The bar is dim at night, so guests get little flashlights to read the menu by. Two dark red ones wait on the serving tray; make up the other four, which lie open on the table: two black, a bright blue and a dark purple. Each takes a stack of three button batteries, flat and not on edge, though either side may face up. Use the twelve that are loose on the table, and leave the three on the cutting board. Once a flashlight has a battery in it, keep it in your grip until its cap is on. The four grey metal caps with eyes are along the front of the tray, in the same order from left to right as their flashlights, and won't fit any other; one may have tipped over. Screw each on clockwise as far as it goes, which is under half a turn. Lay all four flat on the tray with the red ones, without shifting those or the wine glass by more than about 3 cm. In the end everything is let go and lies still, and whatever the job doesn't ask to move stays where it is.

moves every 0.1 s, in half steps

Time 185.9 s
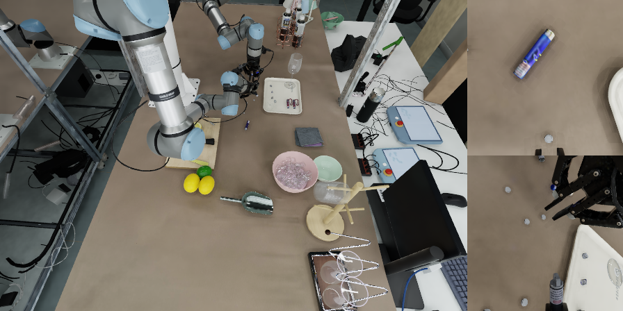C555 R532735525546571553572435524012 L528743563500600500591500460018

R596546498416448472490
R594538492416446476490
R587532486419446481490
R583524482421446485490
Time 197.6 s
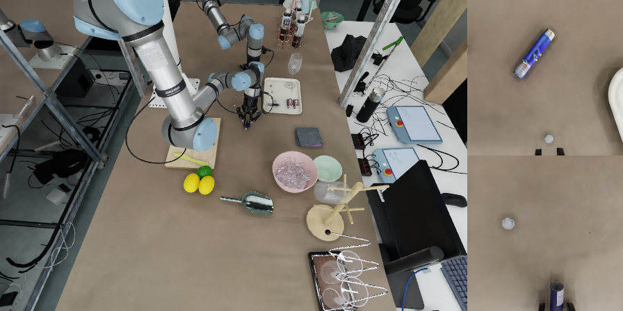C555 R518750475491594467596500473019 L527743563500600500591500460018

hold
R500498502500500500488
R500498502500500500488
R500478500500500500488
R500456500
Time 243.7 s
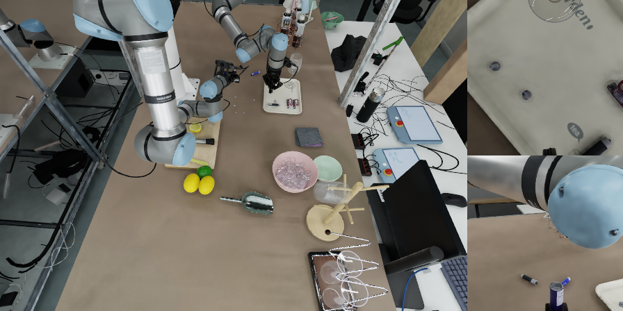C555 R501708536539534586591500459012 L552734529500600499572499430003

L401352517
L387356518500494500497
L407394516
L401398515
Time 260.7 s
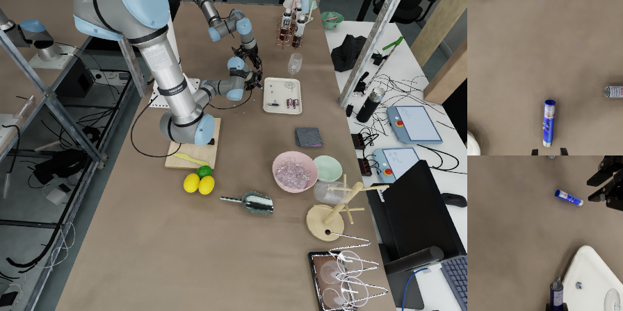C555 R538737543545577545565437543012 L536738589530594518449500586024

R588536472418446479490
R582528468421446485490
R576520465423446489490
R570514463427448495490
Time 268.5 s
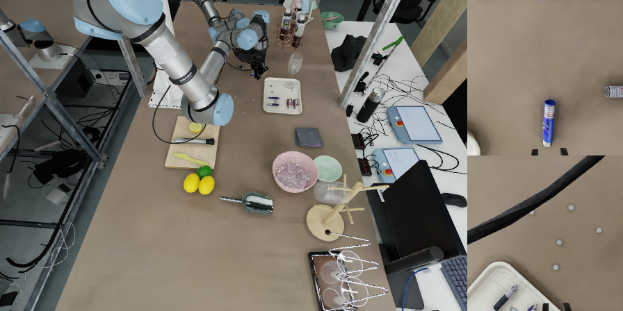C555 R532712528502600500441502581018 L536738589530594518449500586024

R473476492501482508500
R486486495500492504500
R494494496
R498496496
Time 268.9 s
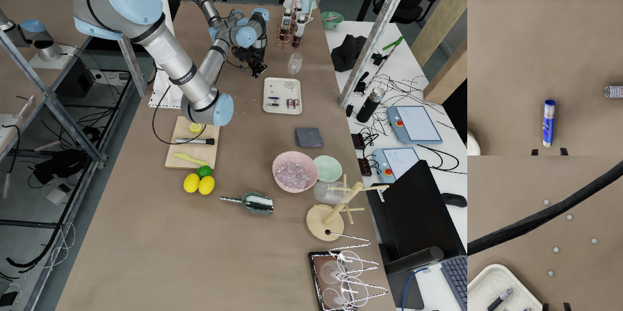C555 R529709527499600500435499576018 L536738589530594518449500586024

R500498496
hold
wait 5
R498504502500496500500
R490514507500486500500
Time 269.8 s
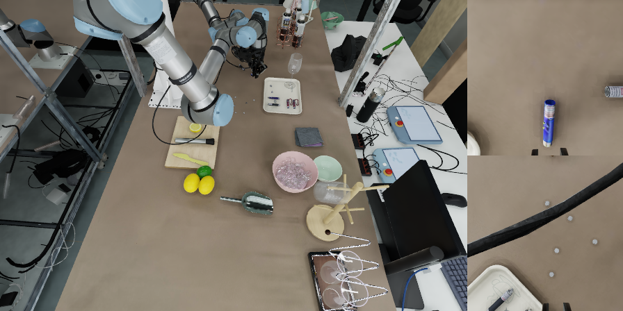C555 R529709526499600500435499576018 L536738589530594518449500586024

R481528511500472500500
R465548518500456500500
R451568523500438500500
R438582528500424500500
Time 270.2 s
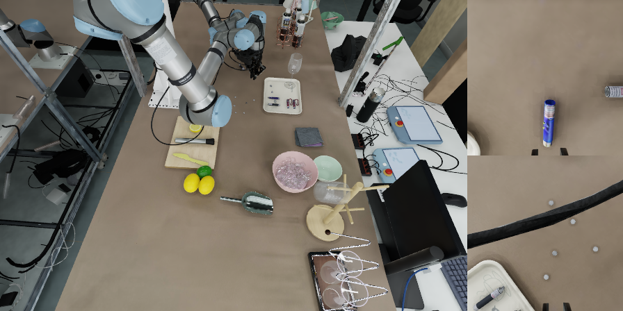C555 R526713528499600500423500564018 L536738589530594518449500586024

R428594533500412500500
R418602534500402500500
R412606534500398500500
R408606532500396500500
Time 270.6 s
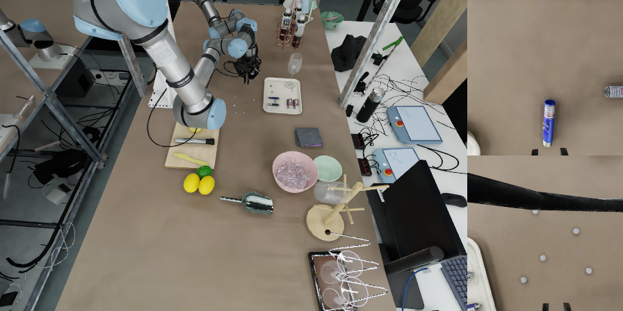C555 R517725532499600500405500531018 L536738589530594518449500586024

R408602530500400500500
R412594528500406500500
R419584523500416500500
R431568521500430500500
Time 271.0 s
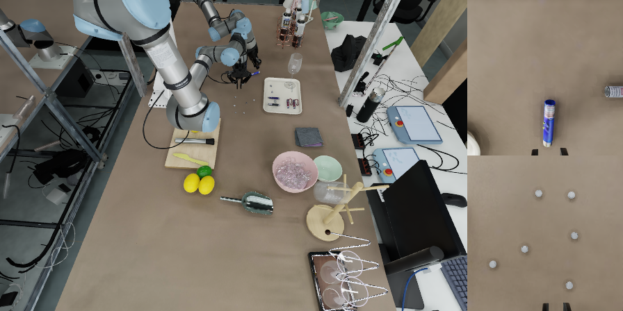C555 R507736535500600500400500491018 L536738589530594518449500586024

R449552513500448500500
R465534510500466500500
R478520505500480500500
R488512503500490500500
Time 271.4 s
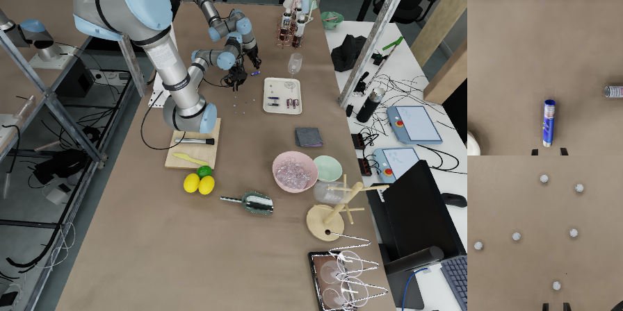C555 R502741537500600500403500475018 L536738589530594518449500586024

R492508503
R494506502
R496504502
R496502502
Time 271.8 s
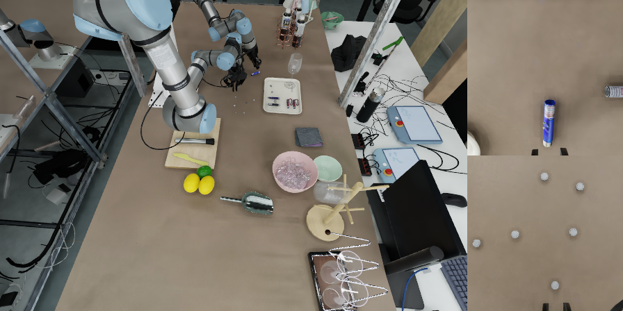C555 R501741537500600500404500473018 L536738589530594518449500586024

hold
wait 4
R504516496
R505550490
R505566486
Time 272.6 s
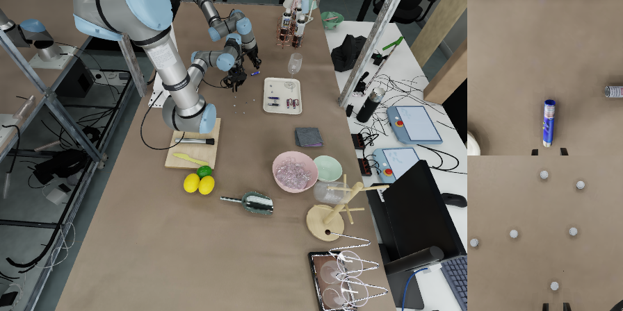C555 R501743537500600500404500473018 L536738589530594518449500586024

R505560486
R501544488
R501526492
R500514496
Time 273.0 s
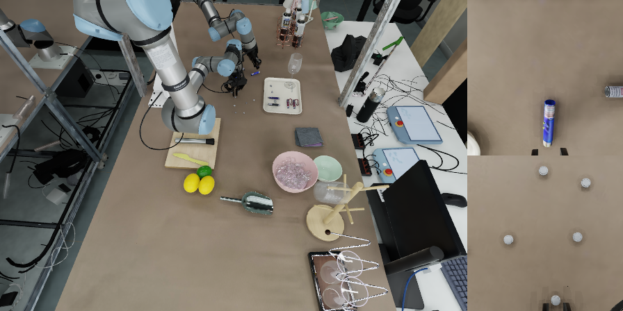C555 R502749535500600500404500473018 L536738589530594518449500586024

R500506498
R500504498
hold
hold
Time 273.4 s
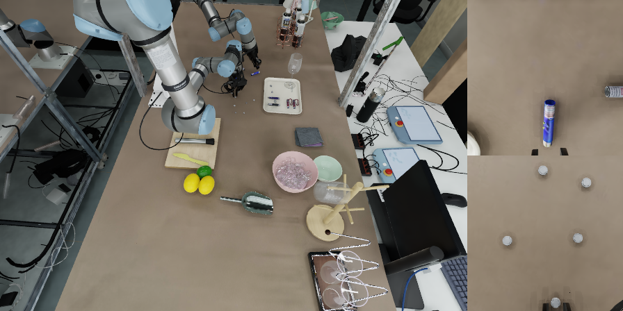C555 R502750535500600500404500473018 L536738589530594518449500586024

R500502500
R500504500
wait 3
R500502500
hold
hold
R500502500
hold
hold
R500502500
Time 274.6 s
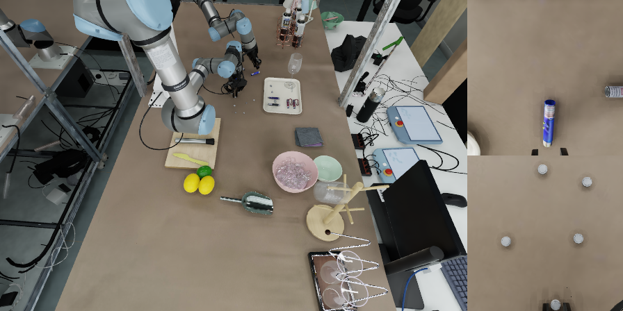C555 R502751535500600500404500473018 L536738589530594518449500586024

hold
R500504500
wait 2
R500500500
hold
R500498500
R500496498
R498494498
R498492498
R498490500
R500492500
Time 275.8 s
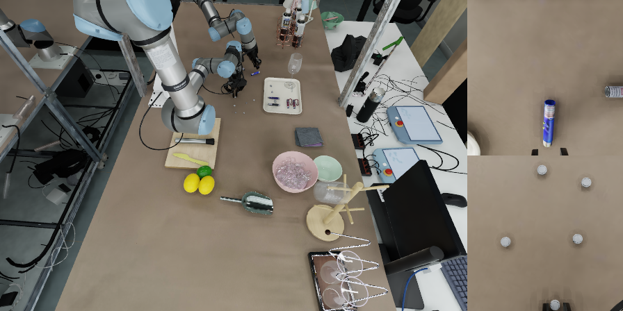C555 R502751535500600499404500473018 L536738589530594518449500586024

R500494500
R500496500
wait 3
R502500500
R504502498
R504504498
R504502498
R502504498
R502504498
hold
hold
R502502500
